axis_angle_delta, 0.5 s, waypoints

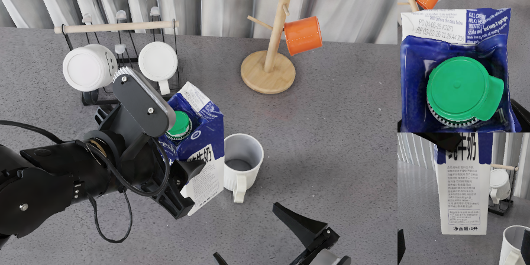R 256 -76 209, 76 64 -10, 65 -76 0, 99. L 342 22 281, 53 -59 -61, -75 -66 -2, 65. Camera 112 -10 683, 53 1 -85, 3 -100 0

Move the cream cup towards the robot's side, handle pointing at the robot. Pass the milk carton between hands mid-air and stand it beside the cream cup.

right position: 0.5 0.4 -1.3; rotation: -0.68 0.72 -0.11 1.3; gripper: 10.0
left position: 0.0 -0.2 -0.2; rotation: -0.04 0.81 -0.59 0.8; gripper: 2.4
